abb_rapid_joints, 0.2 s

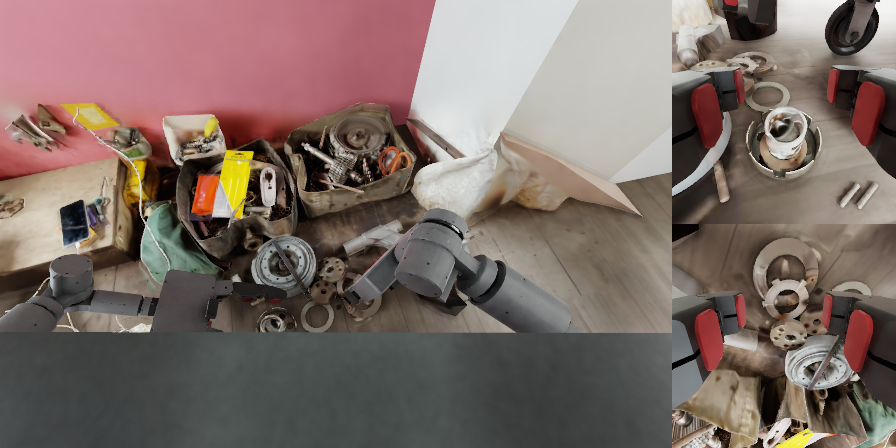R joints 119 -103 33 82 14 -95 16, 447 -77 132, 17 18 -97, -71 71 0, 105. L joints -87 -73 100 -64 -87 76 115, 351 153 110, 0 -90 -43, -100 0 -1, 106. Torso joints 48. Base. Camera 140 -2 962, 51 0 -86, 0 -100 0
T_ROB_R: MoveAbsJ [119.3,-103.4,33.0,82.2,14.2,-94.9,16.1], vmax, fine, tool0;
T_ROB_R: g_MoveTo 105.4;
T_ROB_L: MoveAbsJ [-87.3,-72.9,100.0,-64.3,-87.2,75.9,114.8], vmax, fine, tool0;
T_ROB_L: g_MoveTo 106.0;
Set_torso [47.7];
Set_base [0.0,0.0,0.0];

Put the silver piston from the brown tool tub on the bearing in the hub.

T_ROB_R: g_MoveTo 105.3;
T_ROB_L: MoveAbsJ [-84.5,-69.7,98.5,-72.6,-88.5,77.6,109.6], vmax, fine, tool0;
